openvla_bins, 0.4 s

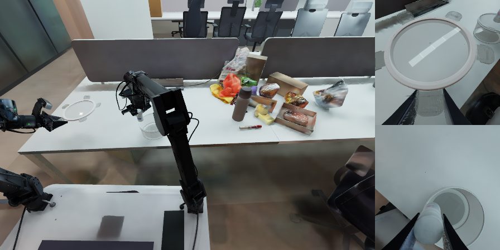R -249 -60 783, -28 45 85, 73 -48 49, 32. L -608 -21 741, 50 -7 86, 80 41 -43, 33. Camera 652, 0 -72 -69

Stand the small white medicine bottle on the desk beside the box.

86 139 121 128 109 109 53 128 128 128 128 128 128 59
